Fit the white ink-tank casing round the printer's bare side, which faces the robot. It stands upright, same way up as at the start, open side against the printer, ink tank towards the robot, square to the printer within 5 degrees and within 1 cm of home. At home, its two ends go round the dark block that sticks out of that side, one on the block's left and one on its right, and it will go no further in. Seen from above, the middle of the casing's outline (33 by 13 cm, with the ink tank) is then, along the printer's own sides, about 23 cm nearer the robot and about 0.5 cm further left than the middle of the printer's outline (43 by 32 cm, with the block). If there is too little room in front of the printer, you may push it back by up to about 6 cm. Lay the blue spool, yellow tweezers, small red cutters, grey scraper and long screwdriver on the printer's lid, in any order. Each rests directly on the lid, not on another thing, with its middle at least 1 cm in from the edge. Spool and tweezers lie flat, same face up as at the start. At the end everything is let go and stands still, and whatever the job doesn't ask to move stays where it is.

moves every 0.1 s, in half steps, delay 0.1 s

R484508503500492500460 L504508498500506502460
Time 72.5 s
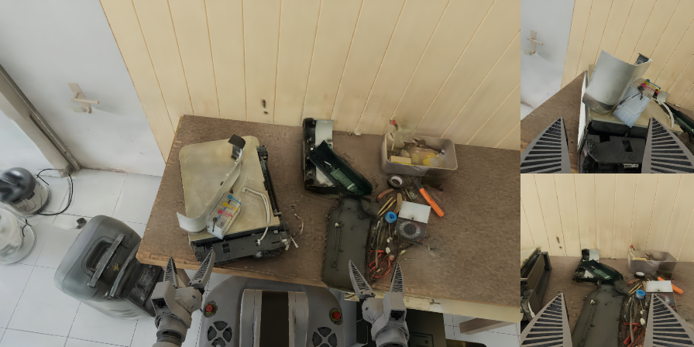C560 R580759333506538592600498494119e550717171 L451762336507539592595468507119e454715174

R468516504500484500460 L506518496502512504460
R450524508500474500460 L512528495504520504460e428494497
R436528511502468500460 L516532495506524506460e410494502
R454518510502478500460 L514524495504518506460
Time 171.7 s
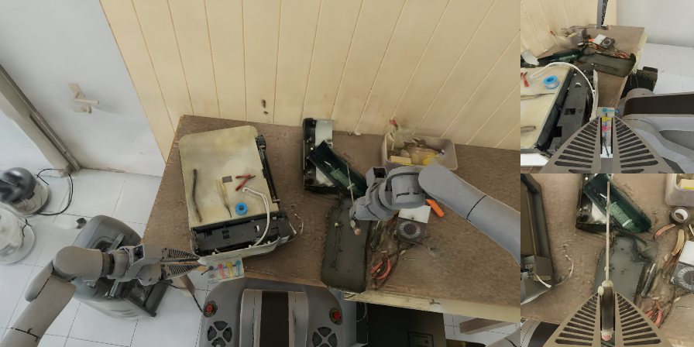C560 R572765369494598520600506501018e625663289 L455763331575563521523504403014e380682232

R439494513500498502490
R427494514500496502490
R456504506
R454506506500498502490
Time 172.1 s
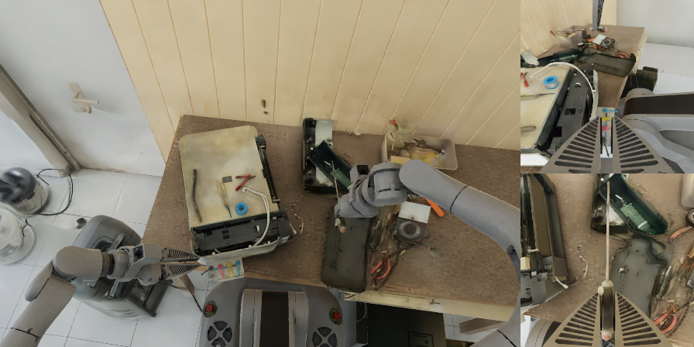C560 R560764370492598519600508503018e620659295 L455763331575563521523504403014e380682232

R440504509500496502490
R426502510e460482536
R452506506e471482523
R454506508500498502490
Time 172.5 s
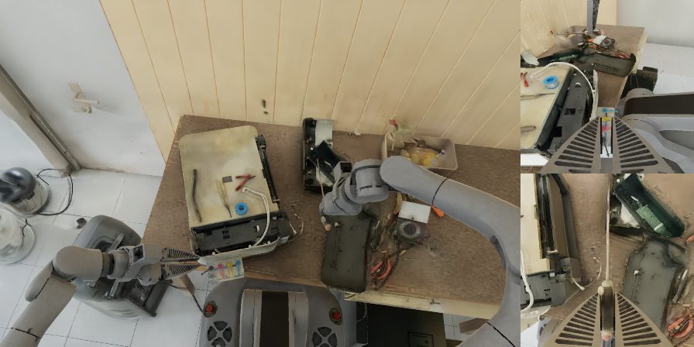C560 R549764372490598519599509505018e615657300 L455763331575563521523504403014e380682232

R442502511500496504490
R424502510500496504490
R452506504
R454508506500498500490
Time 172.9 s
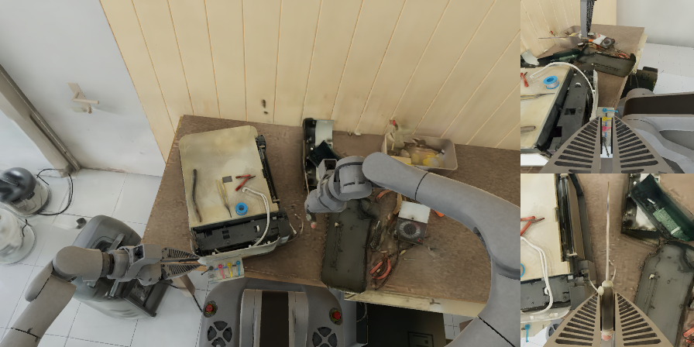C560 R538763373488597519599511507018e608656305 L455763331575563521523504403014e380682232

R438506509500496502490
R424506510
R452510504
R454510506500496502490e473518521
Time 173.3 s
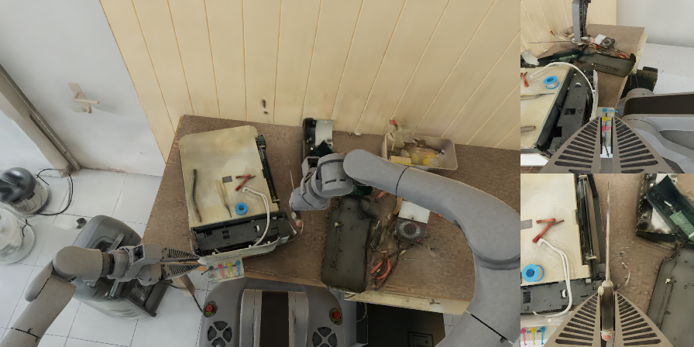C560 R526763375486597519599512510018e601657310 L455763331575563521523504403014e380682232

R440508509e465524526
R428510507498496502490
R454512500
R454510502498496502490
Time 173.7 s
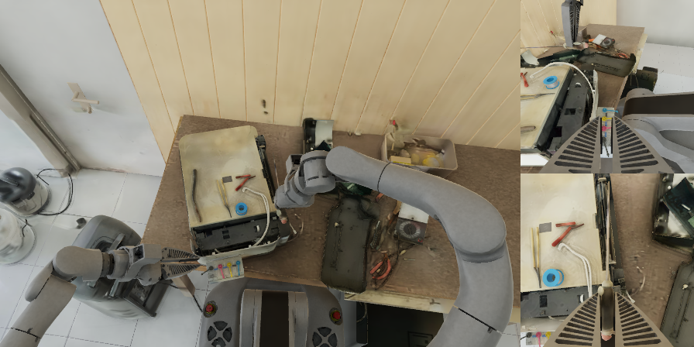C560 R515763377484597519598514512018e595659314 L455763331575563521523504403014e380682232

R438508505500494502490
R422508504500494502490
R450510498e467530518
R450510502498496502490e467536516
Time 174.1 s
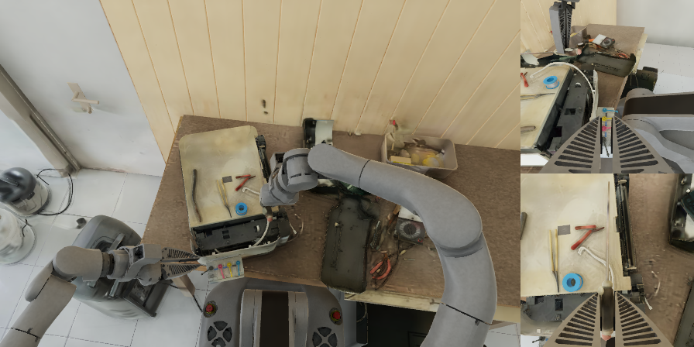C560 R503763378482597519598516515018e586662317 L455763331575563521523504403014e380682232

R444514507
R428512505498494502490
R450510498
R450510498
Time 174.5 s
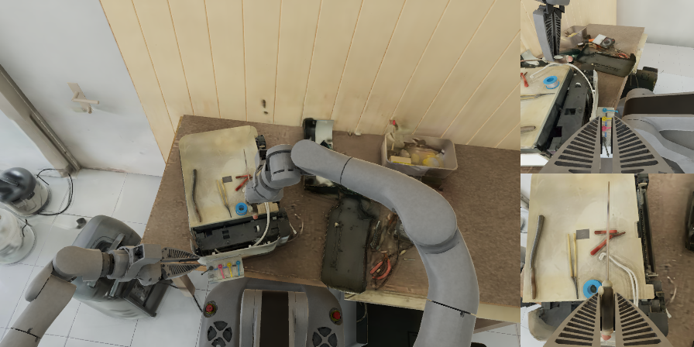C560 R493763380480596518597517517018e578667320 L455763331575563521523504403014e380682232

R434508503500496502490e448540510
R422512500498494504490
R456518498
R456520500
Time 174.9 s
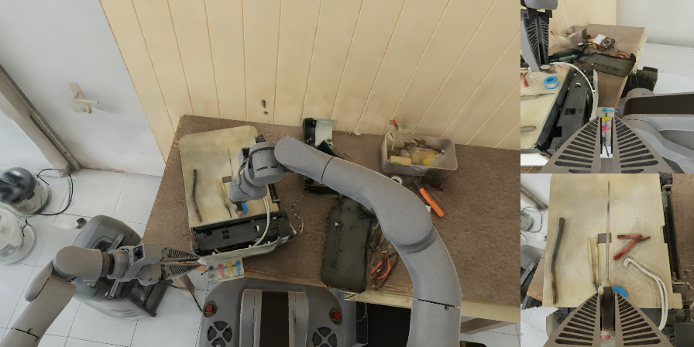C560 R481763381477596517596519519018e568672322 L455763331575563521523504403014e380682232

R438520505500496500490
R444520501e440546497
R448530498e444552493
R452546500
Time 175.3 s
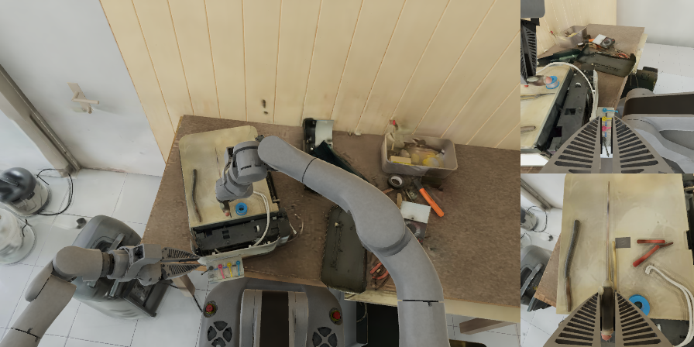C560 R470765383476596517596520521018e557678321 L455763331575563521523504403014e380682232

R450550496
R450546496
R470532495
R488522493e479530489
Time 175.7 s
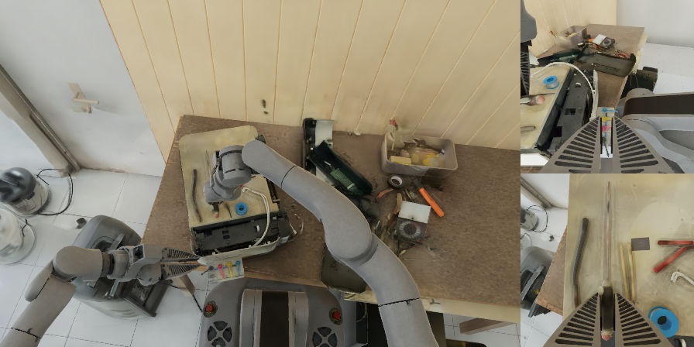C560 R462772384476596516596520520018e544686318 L455763331575563521523504403014e380682232

R500516496e498526496
R502516494498500500514
R506514498500500500511
R504508500500500500508
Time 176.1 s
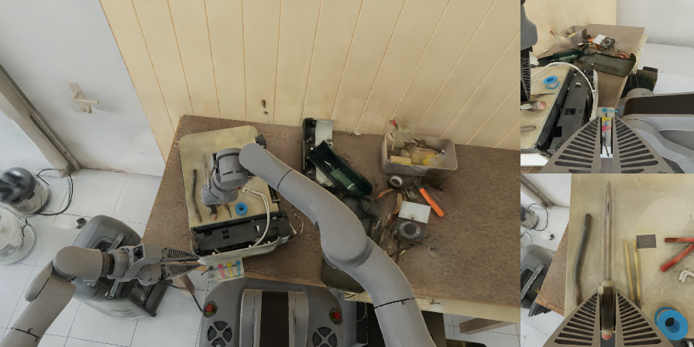C560 R461773383476596516596520521023e542689317 L455763331575563521523504403014e380682232

R502504504e498508498
R504488500
R510478490
R514456495
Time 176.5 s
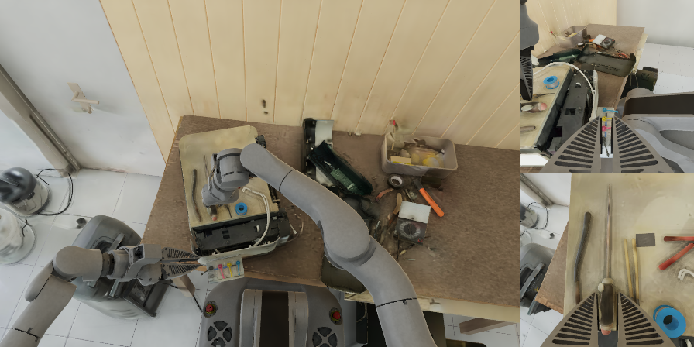C560 R461772382477596516596520522027e543689317 L455763331575563521523504403014e380682232

R516444499
R510462504
R504484508
R500496506
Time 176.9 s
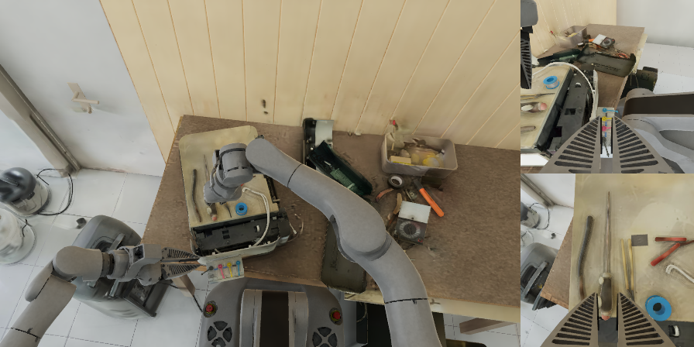C560 R463765381477596516596520521027e549685319 L455763331575563521523504403014e380682232

R500496504
R500496504
R500496506
R498496504
hold
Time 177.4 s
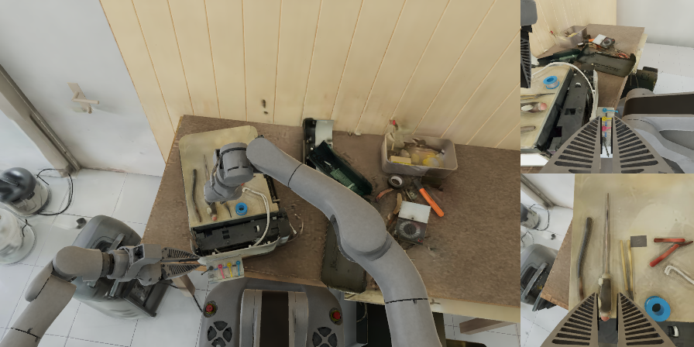C560 R464765382476596516596520521027e549685320 L455763331575563521523504403014e380682232

hold
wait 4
R520488495502498506500
R539474488505498514500
R568460491507502520500
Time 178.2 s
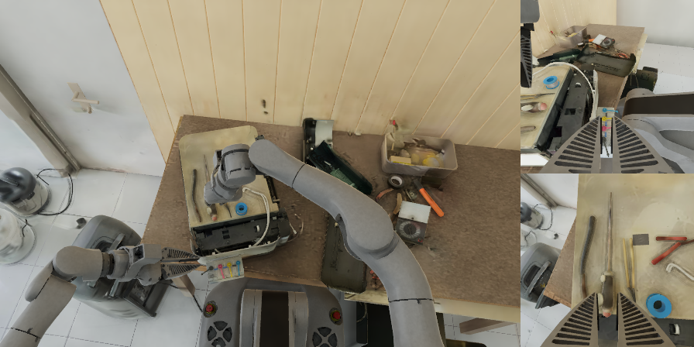C560 R464763379473595516595523523027e556684320 L455763331575563521523504403014e380682232

R584452488509502524500
R580454490509502522500e657474479
R574460490507502520500e631474468
R546476500505502512500
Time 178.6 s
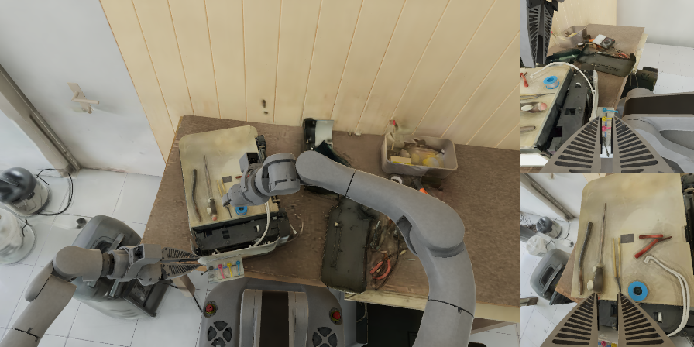C560 R477754376459589521590536524027e584681320 L455763331575563521523504403014e380682232

R522496505
R506506504
R504506502
R504506502
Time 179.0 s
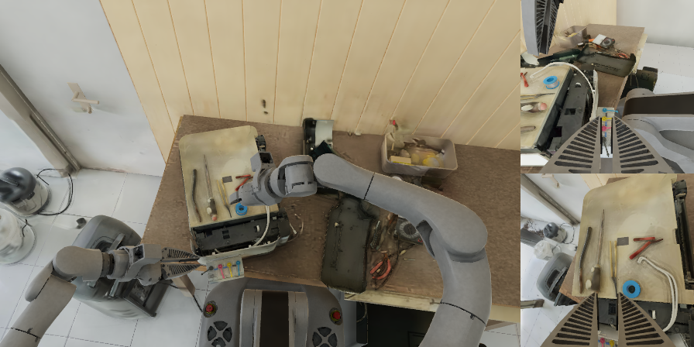C560 R480752376456587522589539524027e592680317 L455763331575563521523504403014e380682232

R504506500
R504506500
R502504500
hold
hold
